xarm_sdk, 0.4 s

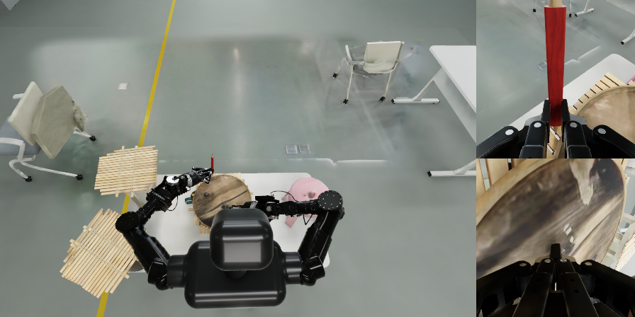R 306 12 286, 25 68 -69, -11 73 68, 0. L 515 120 315, 60 -65 -48, -67 -73 14, 13. Camera -95 5 1431, 52 -3 -85, -2 -100 2
right.set_servo_cartesian([306.2, 12.1, 285.9, 135.6, 14.9, 174.3])
right.set_gripper_position(0)
left.set_servo_cartesian([514.8, 120.1, 314.8, 163.2, -60.2, -28.2])
left.set_gripper_position(126)

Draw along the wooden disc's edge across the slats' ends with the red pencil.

right.set_servo_cartesian([304.1, 9.2, 280.0, 136.5, 14.2, 174.5])
left.set_servo_cartesian([493.8, 161.3, 312.6, 159.0, -60.2, -21.2])
left.set_gripper_position(0)
